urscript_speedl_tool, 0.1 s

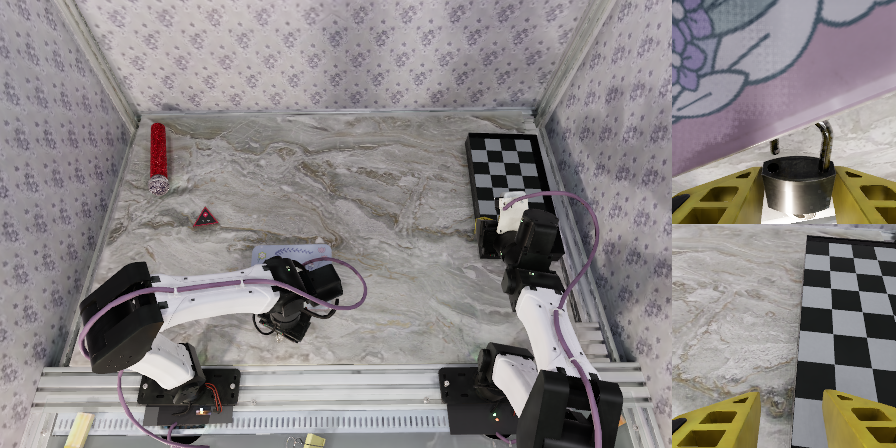R 329 821 487, -4 52 85, 100 -3 6, 30. L -114 908 288, -12 99 6, 89 13 -44, 31. Camera 952, -1 86 51, 100 1 0

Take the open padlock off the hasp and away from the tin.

speedl(in_tool([0.000, 0.000, 0.000, 0.00, 0.00, 0.00]), a=5) # right
rq_move(173) # right
speedl(in_tool([-0.002, -0.008, 0.000, 0.23, 0.11, 0.33]), a=5) # left
rq_move(255) # left
